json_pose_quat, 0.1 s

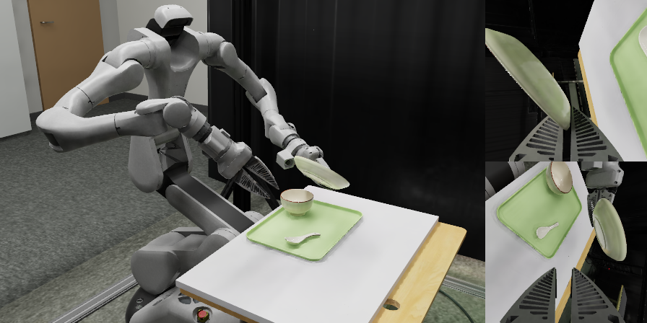R 348 -173 223, 55 48 -68, 51 46 73, 27. L 434 55 179, 84 -50 -22, -18 13 -97, 11. Base. Camera 982 -1216 750, -54 77 -34, 82 57 0
{"right": {"position": [0.348, -0.173, 0.223], "rotation": [0.166, 0.373, 0.838, 0.361], "gripper": 0.027}, "left": {"position": [0.434, 0.055, 0.179], "rotation": [0.315, -0.379, 0.684, -0.538], "gripper": 0.011}, "base": [0.000, 0.000, 0.000]}

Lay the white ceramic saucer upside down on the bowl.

{"right": {"position": [0.347, -0.173, 0.221], "rotation": [0.165, 0.373, 0.839, 0.361], "gripper": 0.028}, "left": {"position": [0.411, 0.058, 0.179], "rotation": [0.244, -0.447, 0.623, -0.594], "gripper": 0.000}}
